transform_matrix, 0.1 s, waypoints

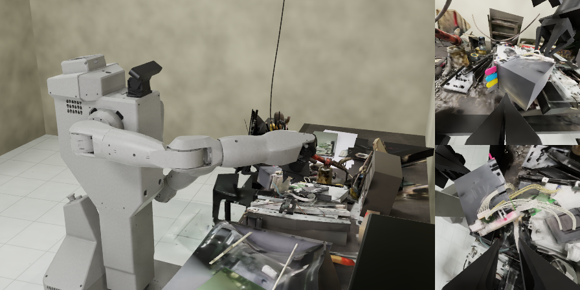R 680 76 136, -39 36 -85, 90 36 -26, 31. L 540 173 108, 97 -2 -25, 1 -99 13, 0. Base. Camera 1118 -1645 920, -37 87 -34, 92 39 0
right matrix: -0.213 0.895 -0.391 0.680 0.861 0.361 0.359 0.076 0.463 -0.260 -0.847 0.136; gripper: 0.031
left matrix: 0.254 0.013 0.967 0.540 0.130 -0.991 -0.021 0.173 0.958 0.132 -0.253 0.108; gripper: 0.000
base: 0.000 0.000 0.000

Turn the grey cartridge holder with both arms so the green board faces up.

right matrix: -0.214 0.892 -0.399 0.681 0.861 0.365 0.355 0.077 0.462 -0.267 -0.845 0.128; gripper: 0.032
left matrix: 0.247 0.023 0.969 0.550 0.118 -0.993 -0.007 0.180 0.962 0.116 -0.248 0.109
